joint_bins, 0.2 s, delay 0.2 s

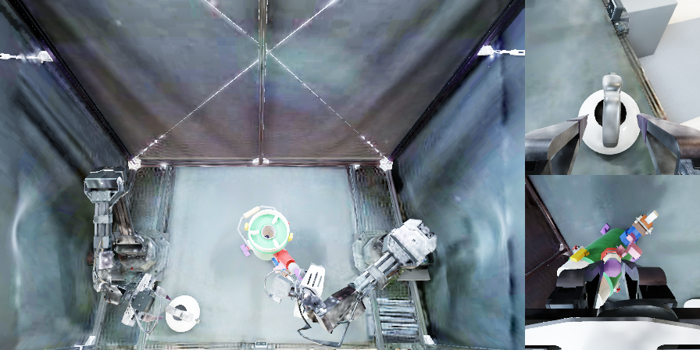R joints 36 7 -11 -34 105 47, -112 -117 283, 56 14 -81, -80 32 -50, 20. L joints -88 -37 60 50 58 -96, -195 323 156, -26 -66 -71, -95 32 4, 48. Camera -248 10 1228, 45 -1 -89, 0 -100 1

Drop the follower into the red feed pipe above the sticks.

129 129 128 127 128 130 0 128 129 128 128 129 128 196
